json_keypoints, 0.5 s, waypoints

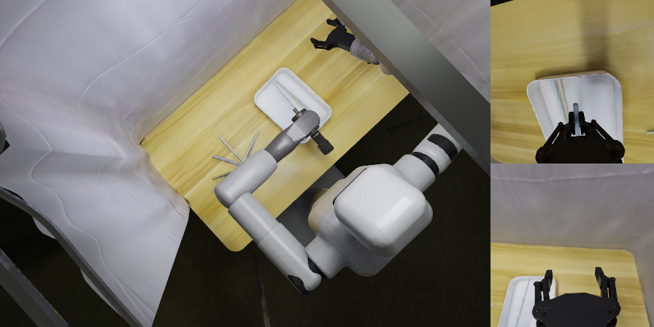R 471 -325 332, 81 8 -58, 12 -99 2, 72. L 288 -148 90, -2 -25 -97, 5 97 -25, 7. Camera 295 177 1457, 3 -3 -100, -68 -73 0
{"right": {"points": [374.2, -334.5, 402.4, 466.0, -279.1, 331.4, 476.6, -370.9, 333.6]}, "left": {"points": [291.1, -118.1, 206.4, 289.2, -135.0, 86.8, 287.8, -161.2, 93.6]}}

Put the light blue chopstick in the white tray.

{"right": {"points": [374.2, -334.6, 402.3, 466.0, -279.1, 331.4, 476.6, -370.9, 333.5]}, "left": {"points": [281.6, -161.1, 170.0, 281.6, -182.1, 51.4, 282.8, -201.4, 56.5]}}
